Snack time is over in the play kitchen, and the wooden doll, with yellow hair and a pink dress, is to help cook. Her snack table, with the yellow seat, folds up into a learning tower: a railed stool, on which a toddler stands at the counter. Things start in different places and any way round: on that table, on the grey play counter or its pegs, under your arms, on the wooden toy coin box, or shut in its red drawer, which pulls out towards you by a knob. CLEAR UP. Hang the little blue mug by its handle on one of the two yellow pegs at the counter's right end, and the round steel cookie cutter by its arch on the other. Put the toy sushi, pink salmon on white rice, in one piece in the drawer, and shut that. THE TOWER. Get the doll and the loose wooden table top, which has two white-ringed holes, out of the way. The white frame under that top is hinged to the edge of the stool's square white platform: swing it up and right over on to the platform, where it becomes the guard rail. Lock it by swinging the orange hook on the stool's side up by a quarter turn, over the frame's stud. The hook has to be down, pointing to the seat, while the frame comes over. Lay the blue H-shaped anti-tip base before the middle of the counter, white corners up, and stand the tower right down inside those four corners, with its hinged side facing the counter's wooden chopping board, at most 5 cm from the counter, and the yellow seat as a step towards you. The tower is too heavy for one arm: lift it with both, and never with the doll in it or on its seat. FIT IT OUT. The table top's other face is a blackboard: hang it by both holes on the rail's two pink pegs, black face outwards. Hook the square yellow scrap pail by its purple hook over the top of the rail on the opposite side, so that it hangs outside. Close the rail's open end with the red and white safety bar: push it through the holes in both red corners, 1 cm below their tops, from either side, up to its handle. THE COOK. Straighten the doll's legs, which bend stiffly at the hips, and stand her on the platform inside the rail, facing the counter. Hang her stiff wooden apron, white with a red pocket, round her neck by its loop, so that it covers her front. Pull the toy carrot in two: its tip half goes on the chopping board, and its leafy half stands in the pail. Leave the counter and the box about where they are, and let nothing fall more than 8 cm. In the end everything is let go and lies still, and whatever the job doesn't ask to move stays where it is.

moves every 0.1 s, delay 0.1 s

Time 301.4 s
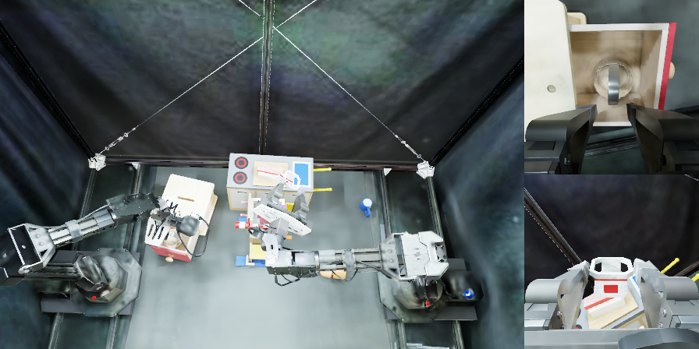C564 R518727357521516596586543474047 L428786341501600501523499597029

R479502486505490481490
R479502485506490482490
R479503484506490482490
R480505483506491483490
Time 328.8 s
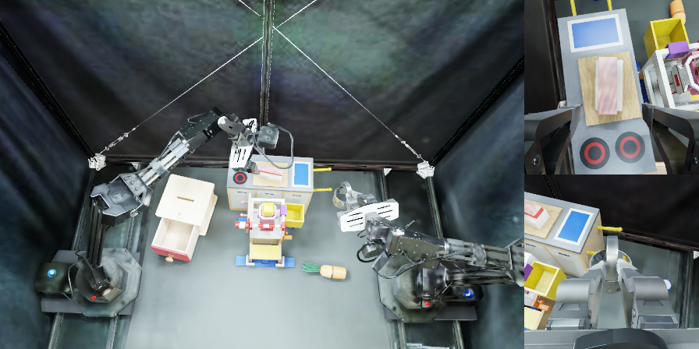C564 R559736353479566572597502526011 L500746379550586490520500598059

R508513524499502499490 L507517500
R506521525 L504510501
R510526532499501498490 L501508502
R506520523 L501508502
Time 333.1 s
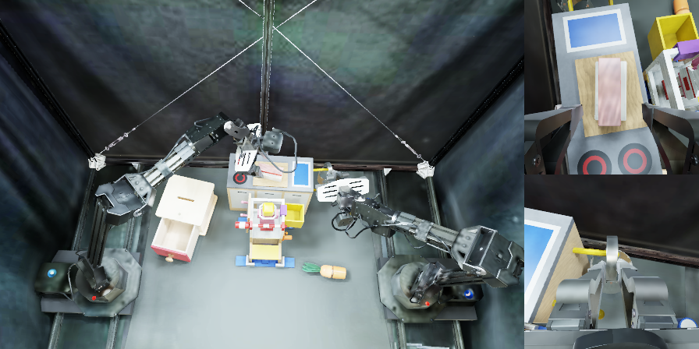C564 R553765384486568572598500519011 L503752379549586489520500598059

R487504499
R489505498
R489506497
R489507497
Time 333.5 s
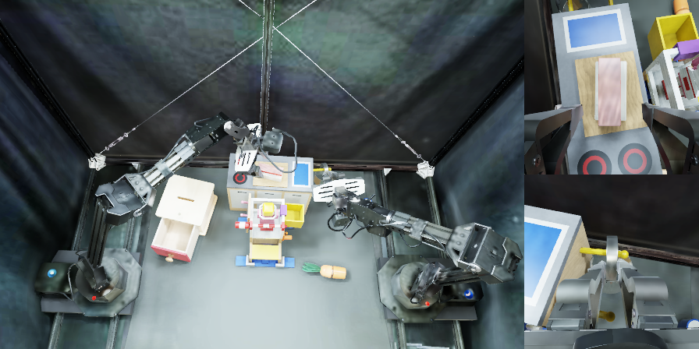C564 R551767384486568572598500519011 L503752379549586489520500598059

R490507497
R492505497
R494503498
R494502498
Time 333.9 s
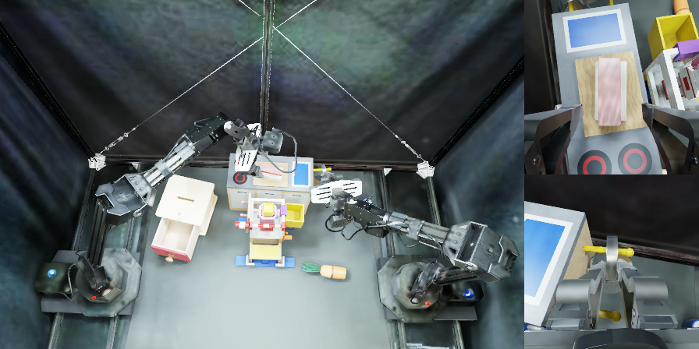C564 R550768383486567573598500518011 L503752379549586489520500598059

R495503498
R495503498
R495502498
R495502497
R494502498
R495502498
R495502498
R494502497
R494502497
R495502498
R495502498
R494502497
R495502498
R494502497
R495502498
R495502498
R495502498499498500519
R495501497499498501519
R495502498500498500515
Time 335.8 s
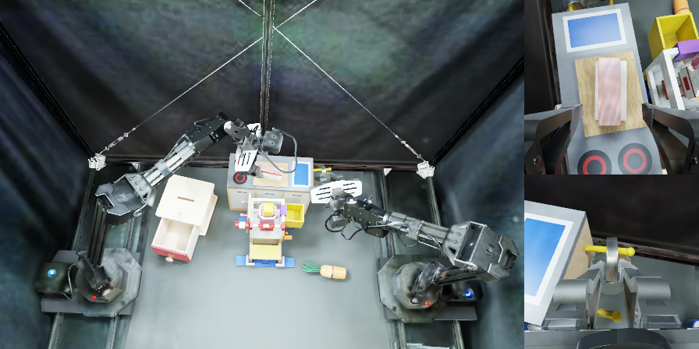C564 R549768383486568572598500518014 L503752379549586489520500598059

R495501499
R495501498
R494502497
R495502498
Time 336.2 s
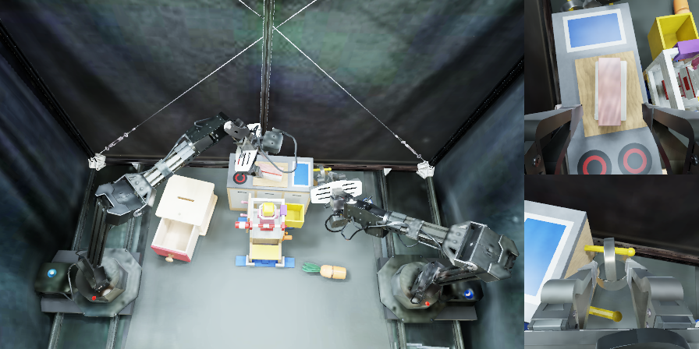C564 R549768383486567572598500519029 L503752379549586489520500598059

R495502498 L503506500
R495502498 L506511499
R495502498 L507513498
R495501498 L505512498
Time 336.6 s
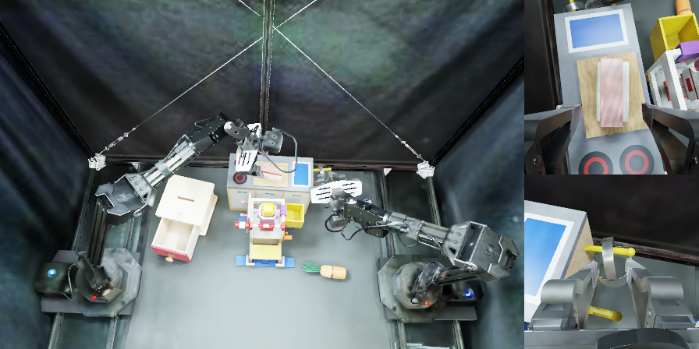C564 R549768383486567573598500519029 L503752380550586490520500598059

R495501498 L506512496
R497501499 L507513495
R497501499 L507514495
R497501499 L507514494
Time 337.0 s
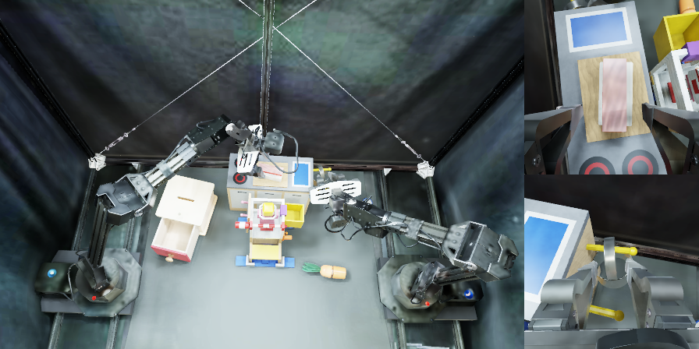C564 R549768383486568572598500519029 L504755380550586491519500598059

R498501499 L507513494
R498500499 L506512496
R497501499 L505509496
R498501499 L504507496
